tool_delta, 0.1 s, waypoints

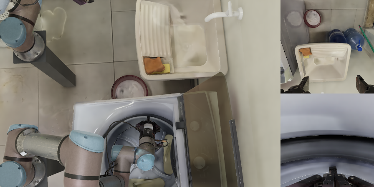R 43 1600 114, 6 73 68, 100 1 -10, 0. L -176 1044 546, 51 86 3, -5 -1 100, 88. Camera 2177, 0 99 15, 100 0 0

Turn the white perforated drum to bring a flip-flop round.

R503501502500500500501
